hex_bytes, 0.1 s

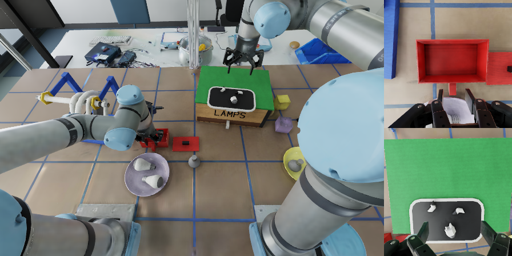R 191 477 597, 0 100 0, 99 0 -15, 88. L -201 674 369, 0 100 0, 100 0 -1, 40. Camera 750, -2 83 55, 100 2 0

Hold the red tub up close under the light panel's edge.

80080080080080080000080080184F8008008008B3
